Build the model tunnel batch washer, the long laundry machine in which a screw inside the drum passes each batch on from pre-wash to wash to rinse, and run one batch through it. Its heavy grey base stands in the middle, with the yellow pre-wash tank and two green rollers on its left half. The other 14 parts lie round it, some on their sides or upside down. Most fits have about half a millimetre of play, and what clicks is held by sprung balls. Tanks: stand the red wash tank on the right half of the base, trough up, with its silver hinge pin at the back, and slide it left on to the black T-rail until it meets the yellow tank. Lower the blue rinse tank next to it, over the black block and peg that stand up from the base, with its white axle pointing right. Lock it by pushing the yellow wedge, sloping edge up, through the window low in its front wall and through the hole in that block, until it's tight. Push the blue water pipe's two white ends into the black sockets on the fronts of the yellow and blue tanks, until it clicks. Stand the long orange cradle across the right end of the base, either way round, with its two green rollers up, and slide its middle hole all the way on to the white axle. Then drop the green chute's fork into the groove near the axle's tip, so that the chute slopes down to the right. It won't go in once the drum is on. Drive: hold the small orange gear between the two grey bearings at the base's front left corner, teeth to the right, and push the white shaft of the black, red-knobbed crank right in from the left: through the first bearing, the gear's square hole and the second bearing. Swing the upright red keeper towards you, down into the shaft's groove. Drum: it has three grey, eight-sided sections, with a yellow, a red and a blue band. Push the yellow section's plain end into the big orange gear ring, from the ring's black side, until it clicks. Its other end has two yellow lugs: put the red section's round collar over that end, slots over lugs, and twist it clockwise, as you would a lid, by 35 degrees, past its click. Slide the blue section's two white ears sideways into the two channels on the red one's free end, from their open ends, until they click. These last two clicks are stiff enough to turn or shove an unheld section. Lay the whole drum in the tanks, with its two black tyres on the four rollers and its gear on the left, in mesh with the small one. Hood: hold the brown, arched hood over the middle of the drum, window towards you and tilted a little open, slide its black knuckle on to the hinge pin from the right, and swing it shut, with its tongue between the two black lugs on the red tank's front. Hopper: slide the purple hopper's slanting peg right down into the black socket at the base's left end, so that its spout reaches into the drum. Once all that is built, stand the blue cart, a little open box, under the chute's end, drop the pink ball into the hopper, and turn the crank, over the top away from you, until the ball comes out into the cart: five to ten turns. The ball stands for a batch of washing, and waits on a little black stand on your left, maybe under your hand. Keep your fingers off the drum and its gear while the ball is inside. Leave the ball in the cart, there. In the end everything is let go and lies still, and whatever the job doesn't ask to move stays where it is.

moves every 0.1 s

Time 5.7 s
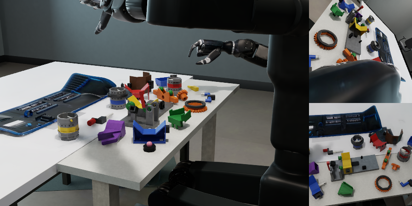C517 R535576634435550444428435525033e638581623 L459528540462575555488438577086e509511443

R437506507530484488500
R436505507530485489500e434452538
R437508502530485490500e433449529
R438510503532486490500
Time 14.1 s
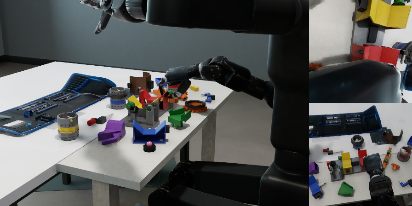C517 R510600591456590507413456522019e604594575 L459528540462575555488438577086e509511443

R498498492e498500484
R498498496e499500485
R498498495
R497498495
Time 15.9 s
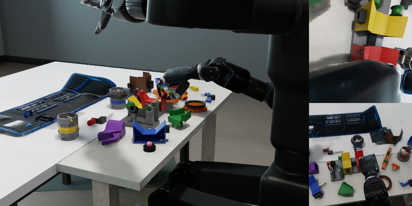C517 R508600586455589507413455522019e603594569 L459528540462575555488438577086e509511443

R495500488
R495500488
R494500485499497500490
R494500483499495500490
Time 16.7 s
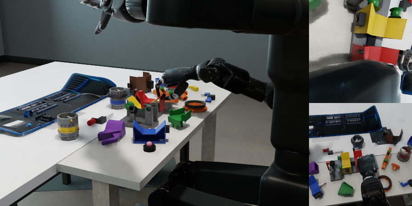C517 R507600585455589508414454522018e602593568 L459528540462575555488438577086e509511443

R492501476498493500490
R493501477499493500490
R494501479498494499490
R495501480498494499490
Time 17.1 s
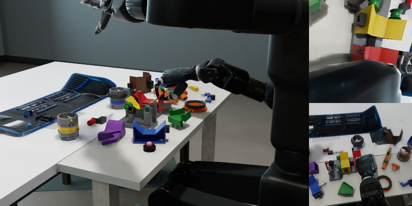C517 R506600584454589508414454521018e602593568 L459528540462575555488438577086e509511443

R496501481498494499490
R496501481498495499490
R496501481498495499490
R496501481498495499490
R496501481498494499490
R496501481498494499490
R496501481498494499490
R496501481498494499490
R496501481498494499490
R496501481498494499490
R497501487498496499490
R498500490498497499490
R499500493498497499490
R499499496499498499490
R499500497
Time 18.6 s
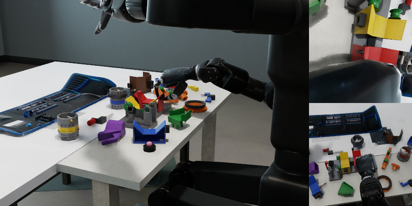C517 R506600584455589507414454522018e602593568 L459528540462575555488438577086e509511443

R500500500500499499490
R500500503500500500490
R501500505
R501500504499500499529
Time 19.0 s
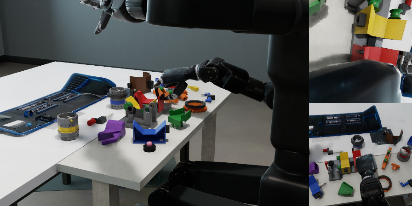C517 R506600584455589506414455522019e601593568 L459528540462575555488438577086e509511443

R501501502500500499529
R500500502500500500519
R500501501500500500506
R501501502
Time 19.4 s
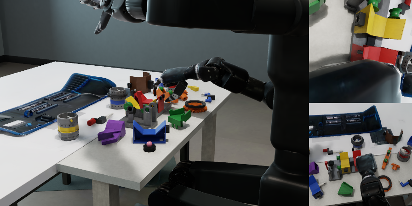C517 R506599584455589506414455522037e601593569 L459528540462575555488438577086e509511443

hold
R501501501
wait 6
R502500508490496497500
R504500516481492494500
R503499527480493494500
R500501526479494494500
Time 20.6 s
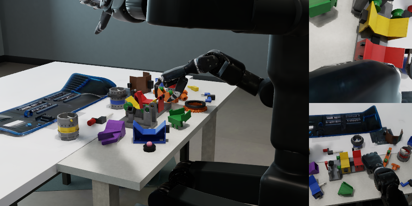C517 R507601587463590475408468523037e600592577 L459528540462575555488438577086e509511443

R496505521479494493500
R494508516480494493500e488488539
R492509511483494495500e490488535
R492510513487496495500
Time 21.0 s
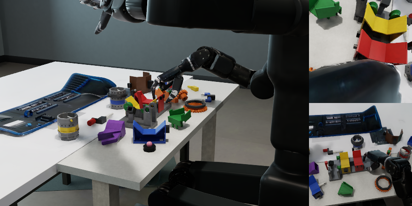C517 R506604590473582449404481521037e596589589 L459528540462575555488438577086e509511443

R493506503494498497500
R492501493
R493499485
R493499483e496498498
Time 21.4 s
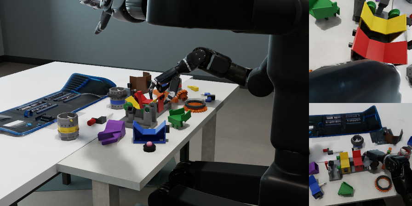C517 R503605589476580445403485520037e594587590 L459528540462575555488438577086e509511443

R495500489e498498502
R498500495
R498499495
R498500495
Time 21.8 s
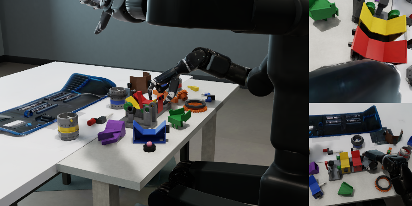C517 R503605589476580445403485521037e594587591 L459528540462575555488438577086e509511443

R498500494
R498499494
R498500495
R498500495
R498499495
R498500494
R498499494
R498499495
R498499495
R501501499
R504502503
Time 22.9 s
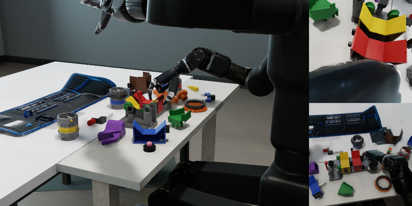C517 R503605589476580445403485521038e594587591 L459528540462575555488438577086e509511443

R502502500
R499502495
R498501495
R497500493
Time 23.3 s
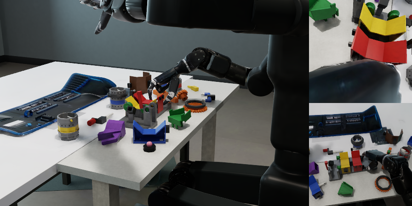C517 R503605589475580445403484521038e594587591 L459528540462575555488438577086e509511443

R496499491
R496499490
R496500487
R496501485
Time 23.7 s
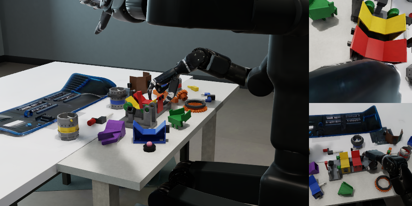C517 R503606589475580446404485522038e594587591 L459528540462575555488438577086e509511443

R496500484
R496500485
R497500485e498499499
R497500486
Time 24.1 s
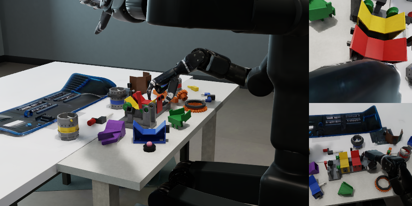C517 R502606589474580446404485523038e593587591 L459528540462575555488438577086e509511443

R498499487498497500500
R499499487
R499499487
R498499487
R498499487
R499499487
R499499487
R498499487
R498499487
R499499487
R500498498499499500500
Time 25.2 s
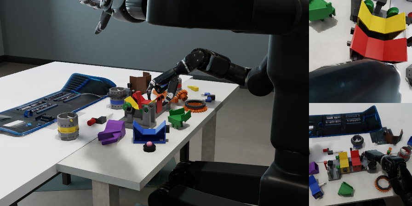C517 R502606588474580446404485523038e593586591 L459528540462575555488438577086e509511443

R502498506500500501500
R502498508
R507501505501500500524
R511504503501500499524
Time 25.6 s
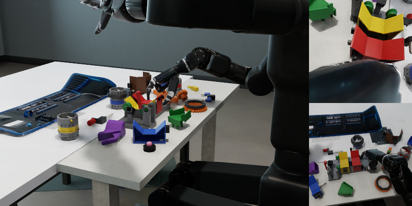C517 R502604589473580446404483522053e594586592 L459528540462575555488438577086e509511443

R509504501500501499512
R508506499
R507504496
R505503497
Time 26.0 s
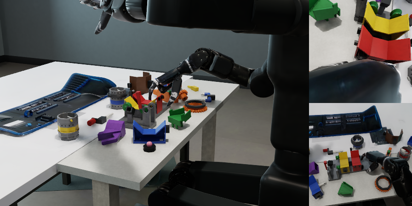C517 R505605588474580446404483522058e596588592 L459528540462575555488438577086e509511443

R501503497
R498501495
R498501496
R498501495
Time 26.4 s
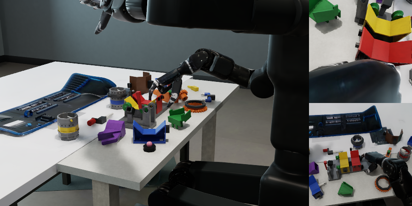C517 R505606587474580446404484522058e596588591 L459528540462575555488438577086e509511443

R499502494
R499502495
R500501497
hold
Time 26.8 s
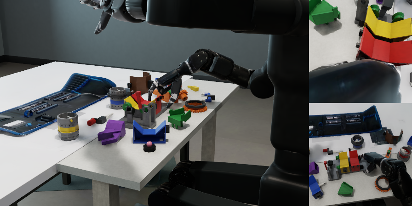C517 R504606585474580446404484522059e596588590 L459528540462575555488438577086e509511443

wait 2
R499500498
R497499495
R496498494
R497499492
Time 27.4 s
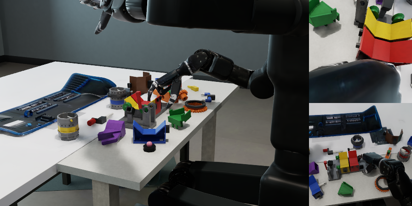C517 R504606584474580446404484523059e595588589 L459528540462575555488438577086e509511443

R498500492
R498500494
R499500497
R500501497
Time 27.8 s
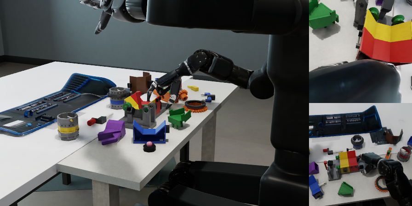C517 R503606583474580446404484523059e595588588 L459528540462575555488438577086e509511443

R500500497
R500500497
R499500497
R499500498
R500500498
R500500498
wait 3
R504486508
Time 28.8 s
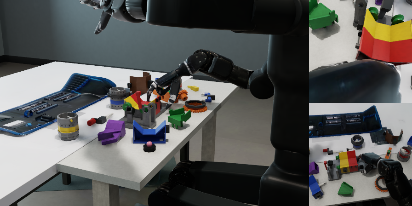C517 R504606583475580446404485523059e595588588 L459528540462575555488438577086e509511443

R508472518
R510458519503494511500
R510452517507490521500
R513467498505483522479
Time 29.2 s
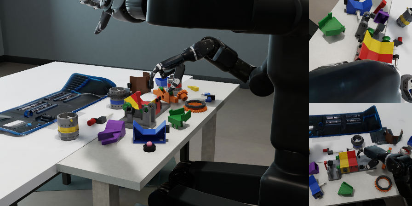C517 R506588582468576443406467508056e596587593 L459528540462575555488438577086e509511443

R514482480501476520479
R512495463492477513490
R509501456485482506500
R506508450481490498500e504506484
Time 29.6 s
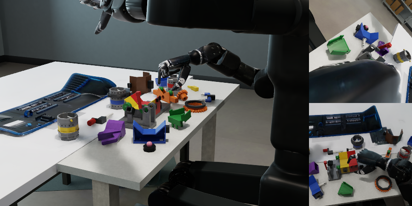C517 R510584565476561424414450487043e601590593 L459528540462575555488438577086e509511443

R504511446480496494500e504508475
R502517447485502491500
R501521447488505490500
R500524448493505492500
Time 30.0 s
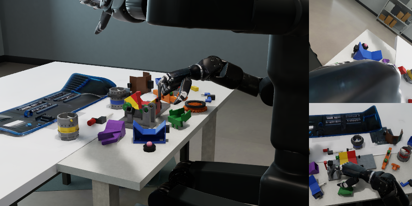C517 R510590544480548414409458497043e602593580 L459528540462575555488438577086e509511443

R499528452497505493500e507505470
R497524461498504496500e503502484
R497523471
R498515488
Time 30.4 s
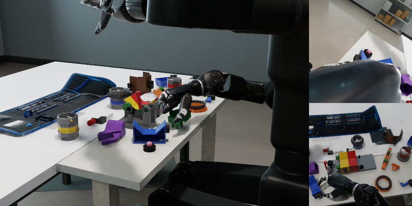C517 R509598529479546414408461502043e603593572 L459528540462575555488438577086e509511443

R500507499
R499503505
R499502506
R499502505
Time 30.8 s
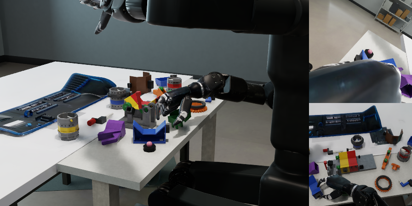C517 R509600528479546414407462502043e603593570 L459528540462575555488438577086e509511443

R500502504
R500501503
R500501502
hold
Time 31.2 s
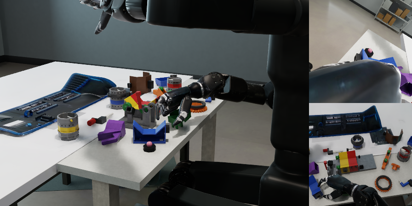C517 R509600528479546414407463502043e603593571 L459528540462575555488438577086e509511443

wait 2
R499502495
R498504491
R498504489e495498505
R499502488e494498508
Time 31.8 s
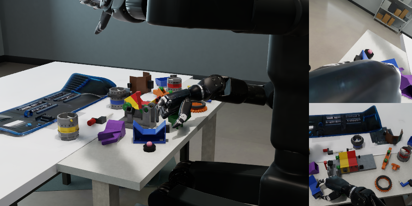C517 R508601525478546414407462503043e603593570 L459528540462575555488438577086e509511443

R500504493
R498503496
R498503494
R498503492e494497507
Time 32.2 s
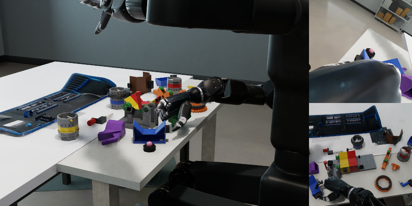C517 R508603524478546414407463503043e602593572 L459528540462575555488438577086e509511443

R499501492e494497509
R500501497
hold
R500501500500499499460
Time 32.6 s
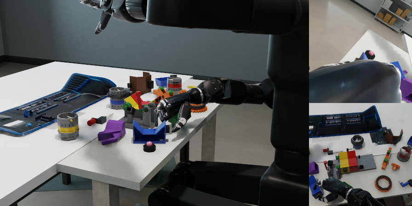C517 R508603522479546414408462502032e601593574 L459528540462575555488438577086e509511443

R500500499500499499460
R500501500501499499484
R501501500500500500484
R501501500500500500484
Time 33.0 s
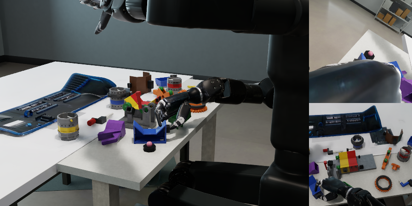C517 R507602522479547414408462502021e600592574 L459528540462575555488438577086e509511443

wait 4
R499480501
R498460502
R498441501
R497428499499500504490
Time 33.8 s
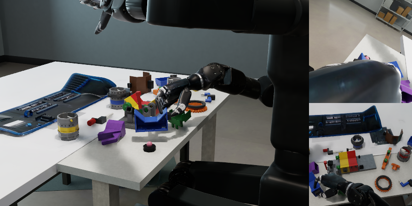C517 R508590524480548414406466502021e597591576 L459528540462575555488438577086e509511443

R498429511497501510490
R498434524496503516490
R500457546497507513490e507503509
R501475559498510509490e514507511
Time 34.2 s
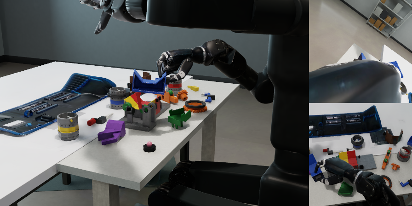C517 R507568536468540414413451509021e595589580 L459528540462575555488438577086e509511443

R501489565498512506490
R502496567500512504490
R502505568501513501490
R501510568502513499490e515504514
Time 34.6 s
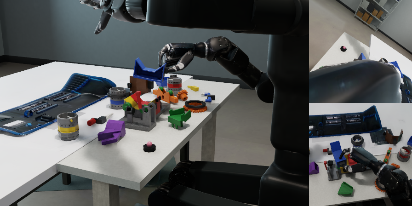C517 R508567562453539421418448523021e601591587 L459528540462575555488438577086e509511443

R501518565502513496490e514504509
R500524562500513495490
R500536549499510491490
R500544540499509488490
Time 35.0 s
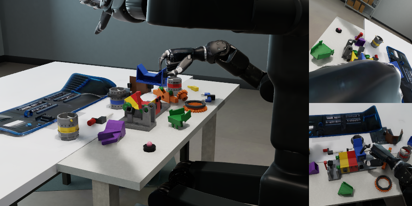C517 R508578584445544429418457536021e606592591 L459528540462575555488438577086e509511443

R499541517499504492490e505504491
R497536501499502496490e504505483
R497520493497500499490
R499506493
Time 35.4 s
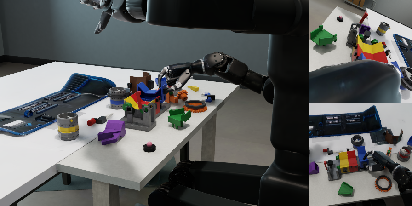C517 R508592587447548430416464539021e608594588 L459528540462575555488438577086e509511443

R499498498
R499497498
R499497498
R499497498
R499498498
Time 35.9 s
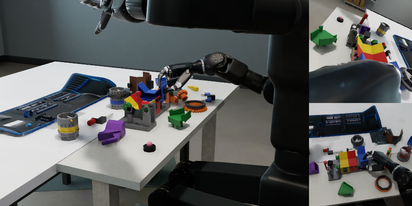C517 R508592586447547430416463539021e608594588 L459528540462575555488438577086e509511443

R499498499
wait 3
R499501498
R498502496501500501490
R497502495502500501490
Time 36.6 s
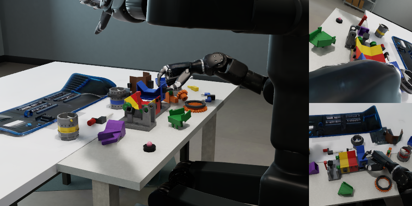C517 R507591586446546430417462539021e608594588 L459528540462575555488438577086e509511443

R498503495502499501490
R499502497
R500502499
R500503500
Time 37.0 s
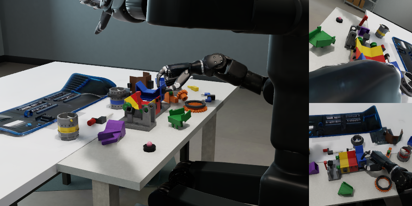C517 R506591584446546430417460538021e607594587 L459528540462575555488438577086e509511443

R500505499
R501505499
R501504500
R501504500
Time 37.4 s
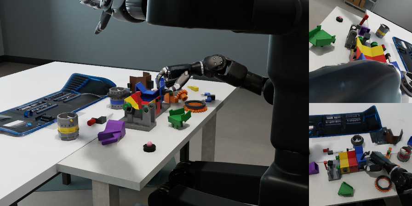C517 R506592584446546430417460538021e608594587 L459528540462575555488438577086e509511443

R500504500
R500505500
R499506500
R499506500
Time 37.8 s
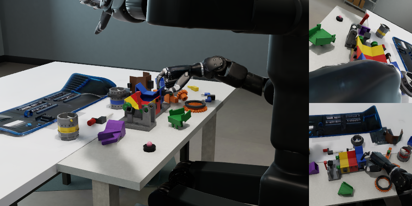C517 R506593584445546430417459538021e608594587 L459528540462575555488438577086e509511443

R500506500
R500506500
R500506500
R500506500
R500506500
R500506500
R500506500
R500506500
R500506500
R500506500
R500506500
R500505500
R500505500
R500498502
R500490504
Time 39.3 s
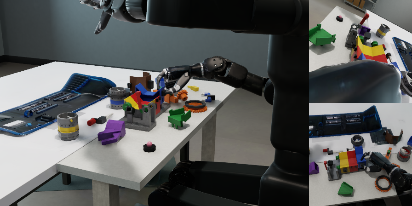C517 R506593584446546430417460538021e608594587 L459528540462575555488438577086e509511443

R501493504
R501498503
R501501502
R502502502
R501500502
R501500502
R500500501
